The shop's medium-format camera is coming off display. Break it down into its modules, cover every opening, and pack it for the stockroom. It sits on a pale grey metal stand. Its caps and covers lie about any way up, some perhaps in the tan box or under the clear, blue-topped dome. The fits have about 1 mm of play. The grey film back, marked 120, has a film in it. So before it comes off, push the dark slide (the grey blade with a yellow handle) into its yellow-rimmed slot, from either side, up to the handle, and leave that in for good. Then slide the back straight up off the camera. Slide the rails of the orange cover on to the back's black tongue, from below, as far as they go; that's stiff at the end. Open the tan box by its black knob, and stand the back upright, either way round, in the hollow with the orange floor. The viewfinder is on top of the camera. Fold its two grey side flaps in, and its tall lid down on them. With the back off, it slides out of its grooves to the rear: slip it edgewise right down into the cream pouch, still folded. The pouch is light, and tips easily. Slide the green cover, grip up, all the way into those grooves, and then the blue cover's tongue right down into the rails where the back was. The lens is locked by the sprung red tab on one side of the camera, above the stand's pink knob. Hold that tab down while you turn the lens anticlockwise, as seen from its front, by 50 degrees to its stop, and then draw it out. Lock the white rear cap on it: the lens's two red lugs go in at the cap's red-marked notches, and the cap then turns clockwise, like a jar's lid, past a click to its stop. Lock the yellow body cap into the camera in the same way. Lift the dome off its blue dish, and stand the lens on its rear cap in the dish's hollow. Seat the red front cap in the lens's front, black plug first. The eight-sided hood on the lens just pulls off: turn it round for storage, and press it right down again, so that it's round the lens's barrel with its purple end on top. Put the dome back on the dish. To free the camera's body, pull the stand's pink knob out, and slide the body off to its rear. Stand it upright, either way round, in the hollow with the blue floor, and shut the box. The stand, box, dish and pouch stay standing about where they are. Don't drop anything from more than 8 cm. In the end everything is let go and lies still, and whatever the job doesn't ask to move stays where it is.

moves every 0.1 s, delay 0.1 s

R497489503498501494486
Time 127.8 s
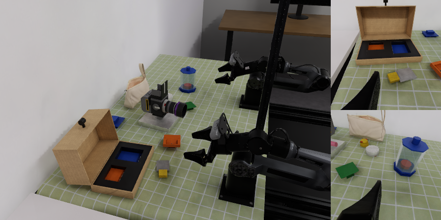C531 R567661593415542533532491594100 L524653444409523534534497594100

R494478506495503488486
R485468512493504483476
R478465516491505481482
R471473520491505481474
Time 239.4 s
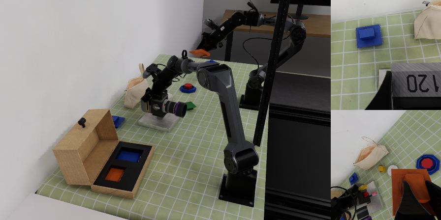C531 R546632593434573519571552546026 L484660540440574530543499590068

R499498500
R499498500
R499498500
R499498500
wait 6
L499494500
L499487500
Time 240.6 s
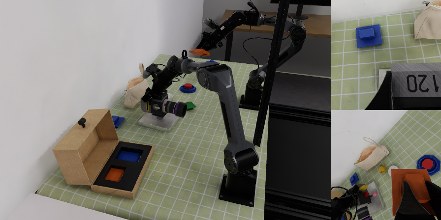C531 R546632593434573519571553547026 L484660540440574529543499590068

L499479500
L499471500
L493464502
L488458505502500503490
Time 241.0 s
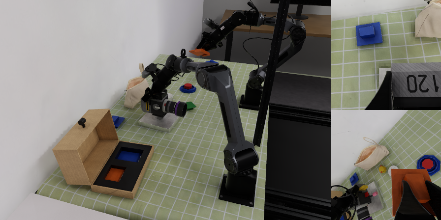C531 R546632593434573519571553547026 L484660540442577527543500590068

L488446505508499504490
L488431505514498506490
L487425505518498508490
R495498496503497502490 L489418503522496507490
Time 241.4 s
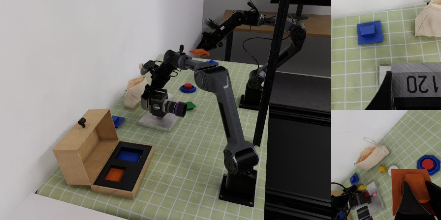C531 R546632593434573519571553547026 L484657540445580525542500591068

R490495493506493504490 L491424502523496506490
R488494491508491506490 L498441497518497502490
R485494488510488508490 L505453491517496496490
R483495485512485509490 L510457486518495492490
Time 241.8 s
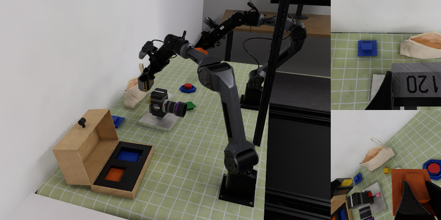C531 R542629591428567518565554554026 L482632540441570539536479591068

R481495481514483509490 L514466481518494488490
R481496478515482510490 L518476478516493485490
R481497476514482510490 L520490477513493483490
R483497475515483510490 L522498477511493482490
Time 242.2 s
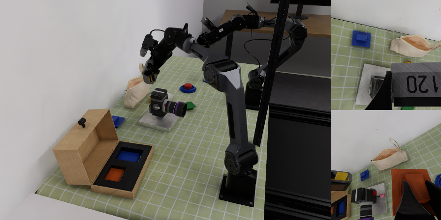C531 R535627587420558513549552569026 L486622535447570547525460588068

R484498473515483511490 L524505477509493481490
R485500471514483511490 L525509477508493480490
R486502471515483511490 L526512478507493480490
R487503469516483510490 L527514478507493479490
